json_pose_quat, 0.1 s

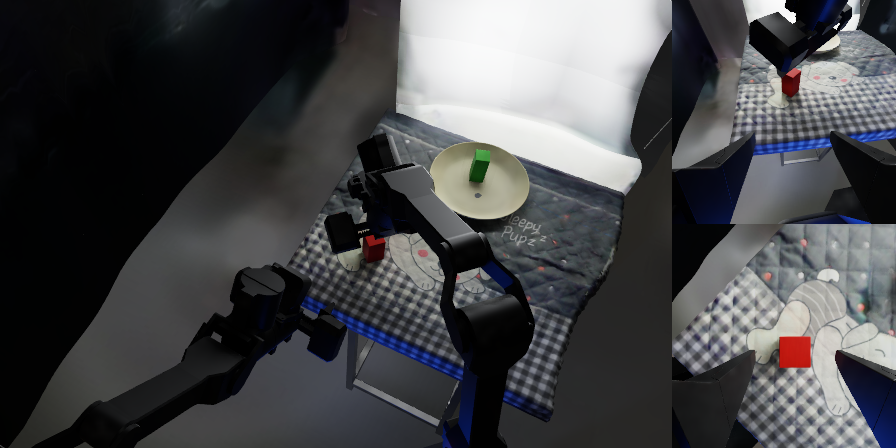R 419 -245 87, 35 0 -94, 2 -100 0, 72. L 313 -99 118, 54 -64 -55, -76 -65 1, 71. Camera -123 -13 959, 55 -16 -82, -28 -96 0
{"right": {"position": [0.419, -0.245, 0.087], "rotation": [0.000, 0.984, 0.009, 0.177], "gripper": 0.072}, "left": {"position": [0.313, -0.099, 0.118], "rotation": [0.203, 0.799, -0.368, 0.430], "gripper": 0.071}}

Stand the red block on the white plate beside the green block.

{"right": {"position": [0.417, -0.244, 0.087], "rotation": [-0.002, 0.984, 0.012, 0.179]}, "left": {"gripper": 0.072}}
